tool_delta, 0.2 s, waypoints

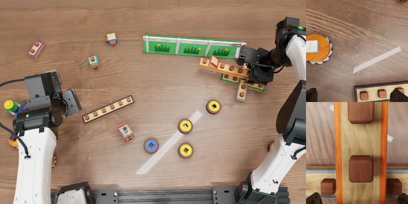R 334 823 393, -26 96 6, 29 2 96, 57. L -267 746 266, -8 85 51, 95 -9 31, 58. Camera 903, 0 94 33, 100 0 0

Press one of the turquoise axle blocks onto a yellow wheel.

R501501498499500499501 L505515533505507506501
